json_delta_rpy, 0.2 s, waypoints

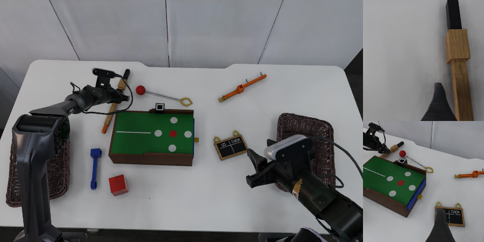R 212 -211 318, 77 35 -53, 41 -91 0, 49. L 569 241 41, 62 -14 -77, -22 -98 0, 47. Camera -20 -15 884, 48 -1 -88, -1 -100 1

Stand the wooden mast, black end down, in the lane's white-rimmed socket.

{"right": {"position": {"x": 0.0, "y": 0.0, "z": 0.1}, "rotation": {"roll": 0.1, "pitch": 0.0, "yaw": -0.1}, "grip": 0.50}, "left": {"position": {"x": 8.3, "y": -5.6, "z": -12.2}, "rotation": {"roll": 0.0, "pitch": 0.2, "yaw": -0.6}}}
